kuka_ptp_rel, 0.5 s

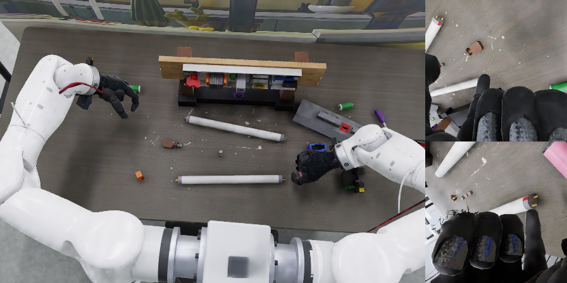R joints -5 -27 -41 -89 -108 -4 -63, 314 -227 67, 7 3 -100, 29 -96 -1, 44, tips -9 -128 207, -3 -179 199, 2 -128 109, 15 -127 98, 24 -125 89. L joints 25 -22 -14 -76 -10 -29 -56, 415 331 186, -67 -46 -59, 72 -17 -68, 49, tips -27 128 196, -16 185 192, -18 123 105, -6 123 92, 0 126 80. Camera -41 48 1253, 34 1 -94, 7 -100 1

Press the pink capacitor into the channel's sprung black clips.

R: PTP_REL {A1 -0.36, A2 -1.80, A3 -0.80, A4 3.50, A5 -0.44, A6 -1.00, A7 -3.85}
R: GRIP(46.1)
L: GRIP(50.2)
